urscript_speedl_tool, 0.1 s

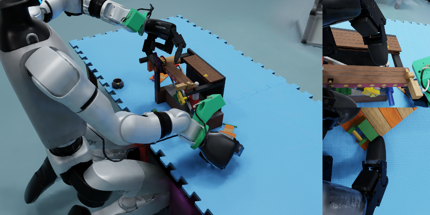R 173 638 633, 19 81 55, 94 1 -34, 32, tips 5 66 126, 2 106 119, -42 46 51. L 11 442 768, 7 75 -66, -96 22 15, 51, tips -8 -57 130, -9 -116 125, -46 -48 60. Camera 655, 0 62 79, 100 0 0

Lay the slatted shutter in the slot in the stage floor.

speedl(in_tool([-0.001, -0.001, 0.008, 0.00, 0.00, 0.00]), a=5) # right
rq_move(185) # right
set_thumb([0.000, 0.000, 0.000]) # right
set_index([0.000, 0.000, 0.000]) # right
set_middle([0.000, 0.000, 0.000]) # right
speedl(in_tool([0.000, 0.000, 0.000, 0.00, 0.00, 0.00]), a=5) # left
rq_move(103) # left
set_thumb([0.000, 0.000, 0.000]) # left
set_index([0.000, 0.000, 0.000]) # left
set_middle([0.000, 0.000, 0.000]) # left
